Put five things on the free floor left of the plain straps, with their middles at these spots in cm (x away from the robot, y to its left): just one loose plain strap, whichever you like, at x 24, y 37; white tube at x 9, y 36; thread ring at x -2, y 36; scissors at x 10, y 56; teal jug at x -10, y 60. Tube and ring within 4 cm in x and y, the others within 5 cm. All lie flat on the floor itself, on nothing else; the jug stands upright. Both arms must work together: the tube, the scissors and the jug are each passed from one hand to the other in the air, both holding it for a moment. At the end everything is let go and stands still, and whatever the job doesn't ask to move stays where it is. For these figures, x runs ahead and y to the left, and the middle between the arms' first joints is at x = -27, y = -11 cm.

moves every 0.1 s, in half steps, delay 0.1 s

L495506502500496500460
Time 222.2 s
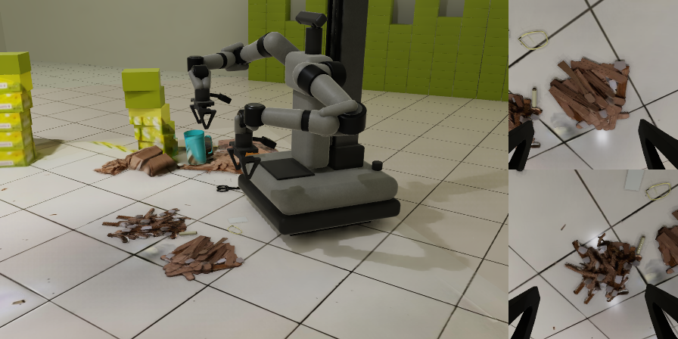C520 R449629733499600497537498407089e485574810 L488649655498600500538501408089e567592621

L488512504499492502460
L468542512496480505474e488530510
L452568515494468506495e480554520
L437584526496458511500
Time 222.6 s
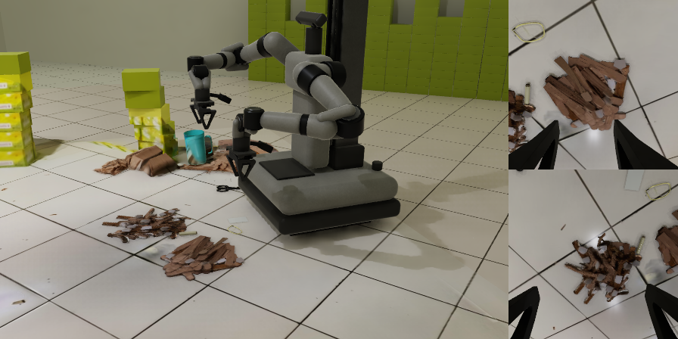C520 R449629733499600497537498407089e485574810 L485655655497600497546499411047e566597623

L428588529495454513500
L452604540497454509500e482592555
L470610547495454507500e489576555
L480606544492456510500
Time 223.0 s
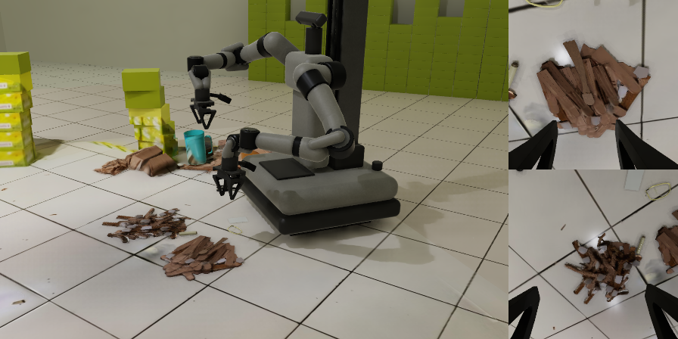C520 R449629733499600497537498407089e485574810 L474675661492599490572498430049e562616633

L485608548492454510500
L495592549498466506500
L497572539501476504500e491536543
L488548515500486506500e485512518
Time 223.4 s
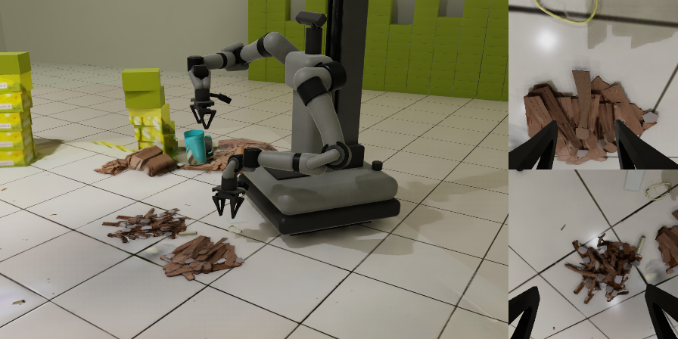C520 R449629733499600497537498407089e485574810 L474696669492598483588498452049e562629646

L488540498499494504500
L492526499
L489512502
L490500503
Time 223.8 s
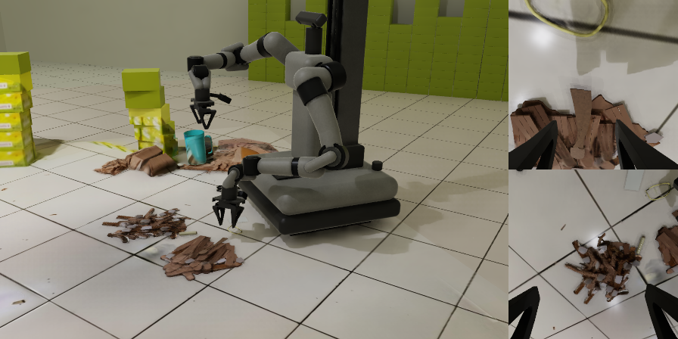C520 R449629733499600497537498407089e485574810 L473704669493598481590498456049e561631648

L493498502
L494496500
L494496500
L493496502
L493496502
L495498502
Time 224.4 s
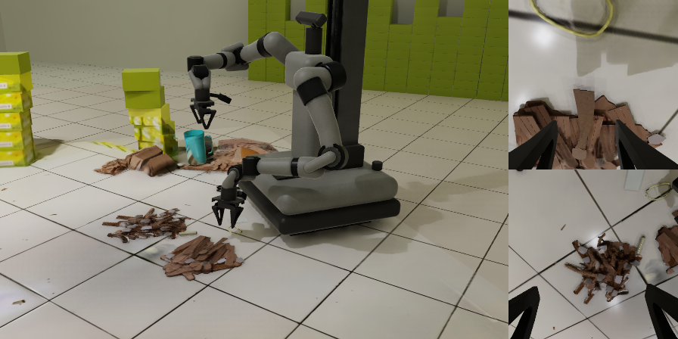C520 R449629733499600497537498407089e485574810 L473704669492598481590499456049e561631648

hold
hold
hold
L498504499
L498508499
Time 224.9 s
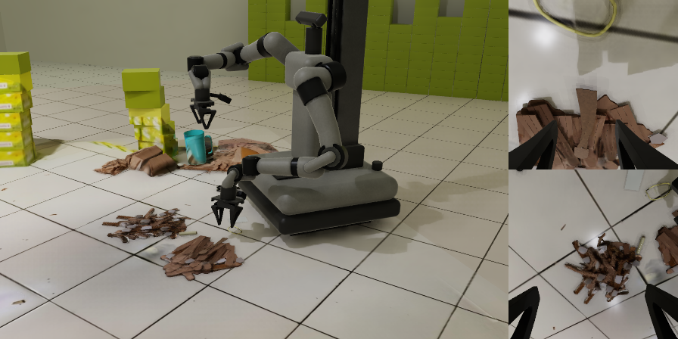C520 R449629733499600497537498407089e485574810 L472704670492598481590499456049e560631649

L498524499
L498540499500498500500
L499552502500496500500
L498554506
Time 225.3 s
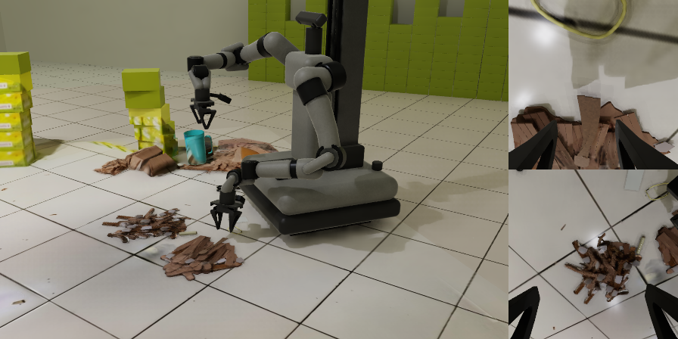C520 R449629733499600497537498407089e485574810 L471709669491598481590500457049e559632650

L500544506503496499500
L501530504
L499516502
L500510500
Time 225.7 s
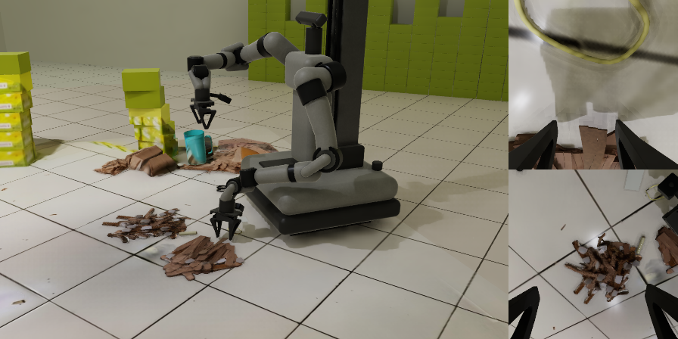C520 R449629733499600497537498407089e485574810 L471717670491598481591500458049e557634654

L501506498500500500465
L503504499500500500465
L503502499498500499478
L503502499498500499493
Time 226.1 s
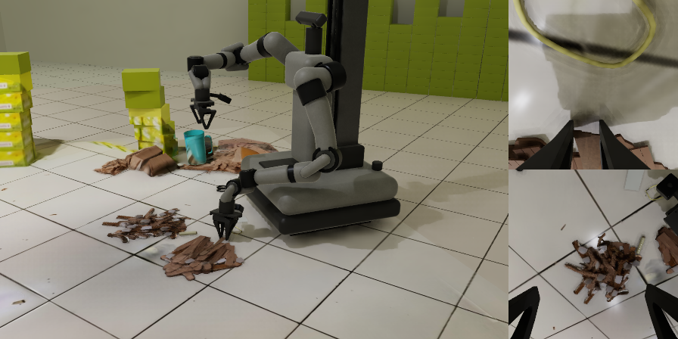C520 R449629733499600497537498407089e485574810 L470717670491598481591500458021e557635654

L503502499501500498494
L504502499501500498495
L504502499501500498505
L503502499
hold
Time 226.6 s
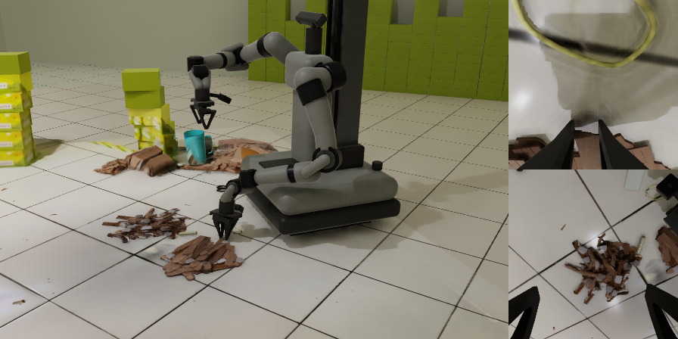C520 R449629733499600497537498407089e485574810 L470717670491598481591500458020e557635654

hold
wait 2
L501500498
L501482498
L500464500
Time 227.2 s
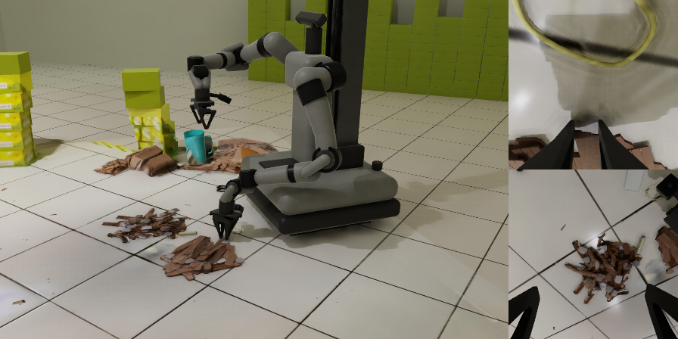C520 R449629733499600497537498407089e485574810 L471717670491598482591500459020e557635654

L499438502
L500428500
L499440497
L499460497
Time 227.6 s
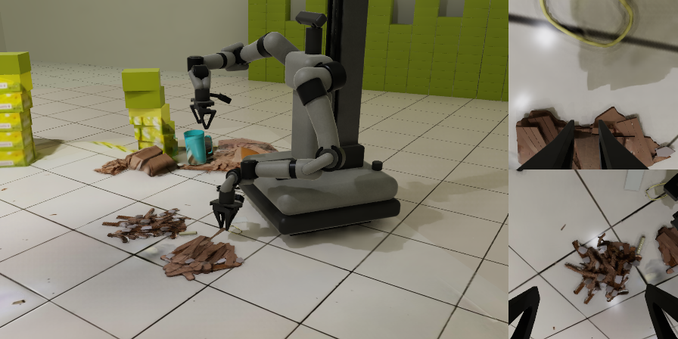C520 R449629733499600497537498407089e485574810 L471707671492598482591500458020e559633651

L501480498e497486484
L498488499e496488488
L498494499
L499496502
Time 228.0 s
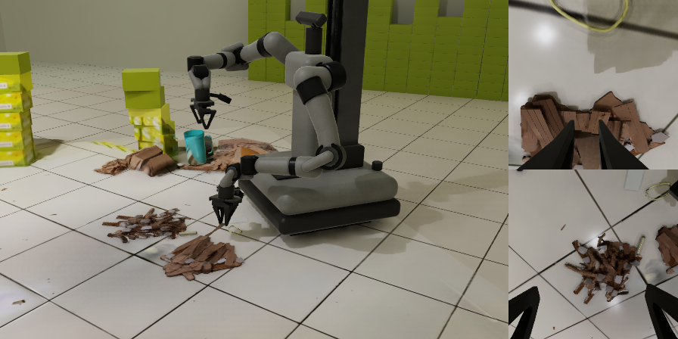C520 R449629733499600497537498407089e485574810 L470703669492598481591500458020e559631648

hold
hold
L501498504
L499498504
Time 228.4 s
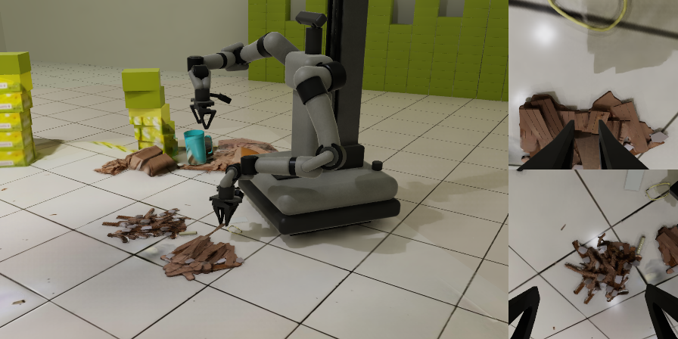C520 R449629733499600497537498407089e485574810 L471703669492598481591500458020e559631648

hold
hold
hold
R499506496500500500460 L500498494
R499512491500500500460 L501496485
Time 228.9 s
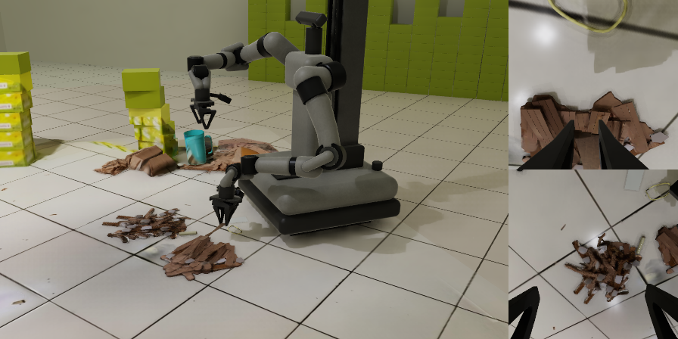C520 R449629733499600497537498407083e485575810 L471703670492598482591500458020e559630648

R497540467500502500460 L506490449497498501500
R495568449501506498479e476534461 L505482415
R499600427501508496495e468552442 L508474373
R490602411500508500500 L512472360496502501500
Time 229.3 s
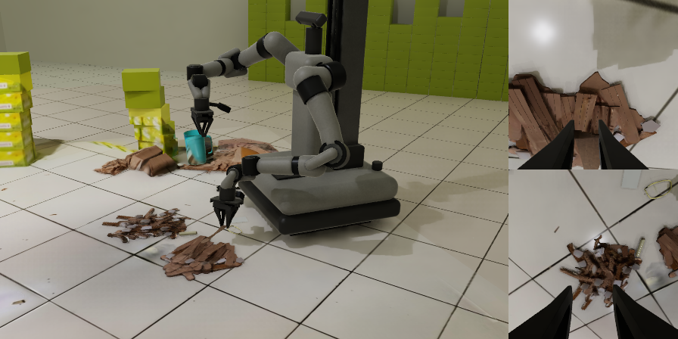C520 R449640727500600499535499406034e482581805 L472701659492598482592500460020e561626643

R484602396497508501500 L513474347493500502500
R499618397499508497500 L513482347493500502500
R504626400499508496500e484570403 L519504347
R501618398499508497500e489556396 L521520348
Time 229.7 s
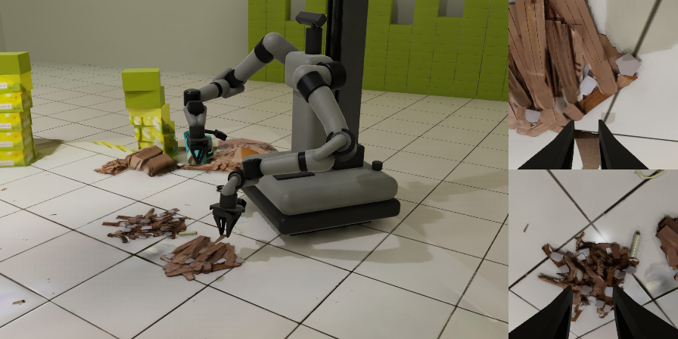C520 R445662709499600499528500404034e477597789 L474696631490597479592501460020e564616633

R492606399500508500500 L517530353497498501500
R488602392497508501500 L512534355
R504600401497506497500 L508532371496498501500
R512592415498506495500 L500528394
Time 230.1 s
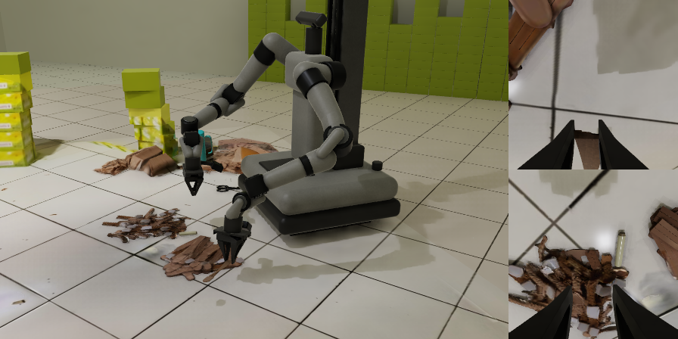C520 R442685691498600501522502403034e477608767 L479703600491597477592499461020e559612630

R507564441 L493526436
R507548458 L491524465
R506540477 L489532494
R507542492 L492544504
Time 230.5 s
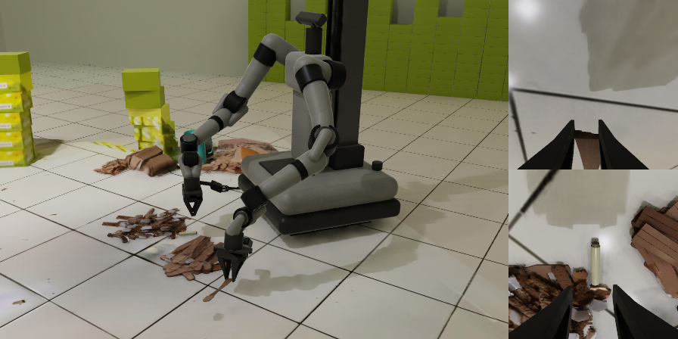C520 R442698682499600500520501402034e479612752 L479709587491597475592499461020e549613633

R508526495 L496538505
R508512495 L494530506
R504500495 L492514504
R503500497 L495504502
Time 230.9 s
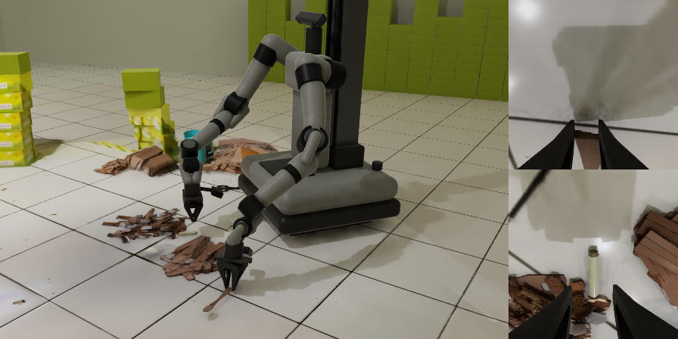C520 R442703681499600500520501402034e480612748 L479716588491597476592499461020e542615636

L499500502499502502531
L498498499499502502531
L499500502502500501520
hold
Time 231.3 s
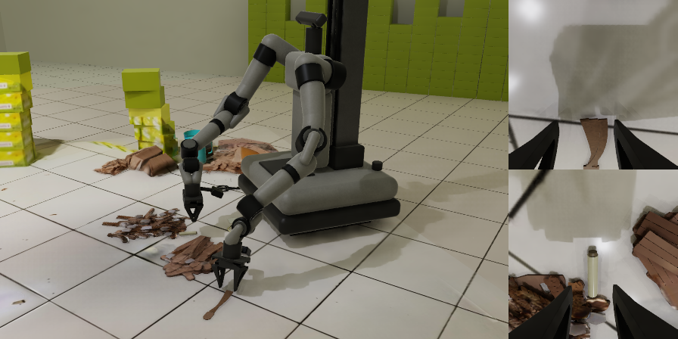C520 R443703681499600500520500402034e480612747 L478716588490597476592500461048e541615637

hold
hold
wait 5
R500506500500500506500 L499492502
R498510499498502510500 L499484502
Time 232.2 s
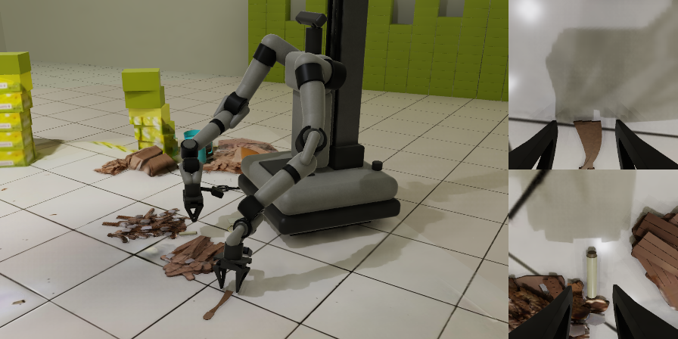C520 R443703681499600500520500402034e481612748 L478716588490597477592501461049e542615636

R497526501496504522500 L503458503
R492540510495506532500 L515440501
R500550513496504524500 L519446500
R501552515500502513500 L524462494496500494500
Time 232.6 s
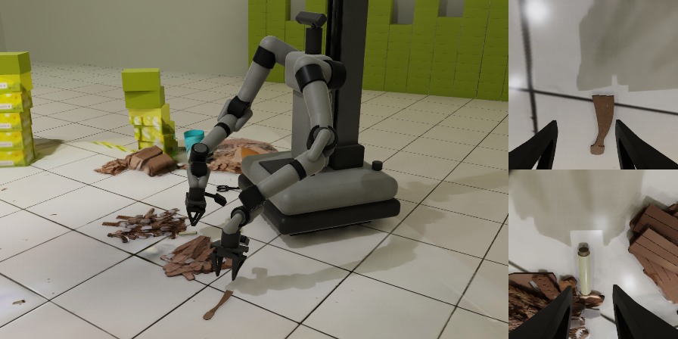C520 R442707679483599496520499402034e483617752 L476706590487597478592503460049e550613632

R495542509500502506500 L519486500
R496534499 L514502503
R501520492 L510508502
R499512496 L508506503
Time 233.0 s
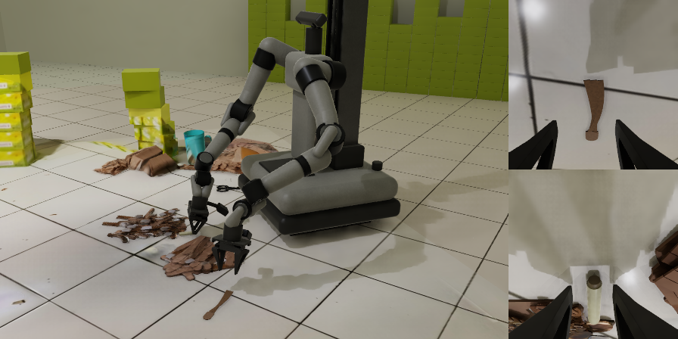C520 R442716681480598496520500402034e485619750 L478702589488597477592501460049e554611630

R496506499 L506504502
R496504501 L506506502
R495502502501504503473 L504504501
R496502501501502503473 L504502501
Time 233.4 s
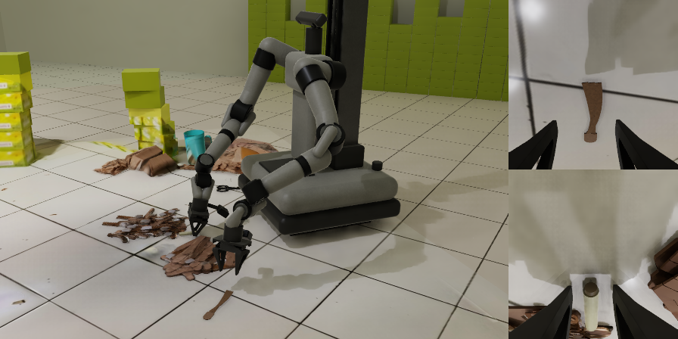C520 R443717681480598496520500402028e486619749 L479702589489597477592501460049e554611630

R496500501502502501485
R497500503
R496500505
R496500505
